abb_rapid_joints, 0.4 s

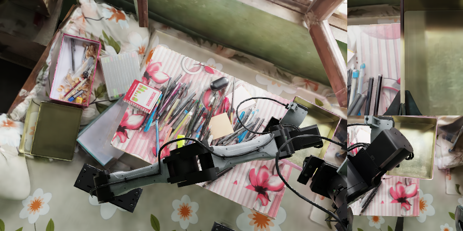R joints -13 77 98 -85 -7 -12, 270 -269 398, 45 3 -89, 2 -100 -2, 98. L joints -53 150 131 -46 -23 -44, 412 -207 117, 54 -8 -83, -8 -100 4, 2. Camera 111 49 1126, 18 8 -98, 40 -92 0
T_ROB_R: MoveAbsJ [-12.5,76.8,97.8,-85.0,-6.8,-11.9], vmax, fine, tool0;
T_ROB_R: g_MoveTo 98.2;
T_ROB_L: MoveAbsJ [-53.0,149.7,130.6,-45.9,-22.8,-43.7], vmax, fine, tool0;
T_ROB_L: g_MoveTo 2.5;

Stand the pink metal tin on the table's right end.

T_ROB_L: MoveAbsJ [-53.7,156.9,131.1,-42.0,-26.5,-46.9], vmax, fine, tool0;
T_ROB_L: g_MoveTo 0.0;
